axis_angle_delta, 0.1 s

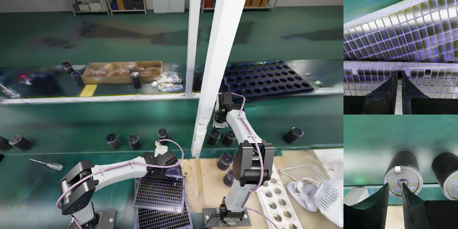R 421 -318 128, 43 3 -90, -6 -100 -6, 17. L 195 3 35, 36 -4 -93, -14 -99 -1, 5. Camera -56 -66 852, 62 0 -78, -2 -100 -1

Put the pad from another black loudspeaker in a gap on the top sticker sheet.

right position: 1.6 -0.1 -0.2; rotation: -0.82 0.11 0.56 4.3; gripper: 1.6
left position: 0.1 -1.0 1.3; rotation: -0.79 -0.61 -0.01 3.2; gripper: 0.1
